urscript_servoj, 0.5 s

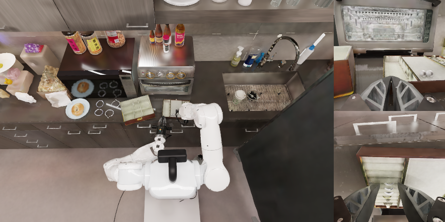R joints 41 -97 -79 -101 11 1 11, 510 -119 33, 47 -3 -88, 6 100 0, 30. L joints 75 -55 -23 -105 -31 -9 55, 462 48 29, 99 -13 -6, -13 -99 0, 0. Camera -128 20 1253, 47 0 -88, -1 -100 -1
servoj([0.7072, -1.6936, -1.3850, -1.7589, 0.1991, 0.0204, 0.1977]) # right
rq_move(155) # right
servoj([1.3026, -0.9581, -0.4061, -1.8407, -0.5407, -0.1575, 0.9565]) # left
rq_move(255) # left

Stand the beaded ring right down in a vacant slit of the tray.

servoj([0.8195, -1.4684, -1.4094, -1.8933, 0.3720, 0.1136, 0.1180]) # right
rq_move(158) # right
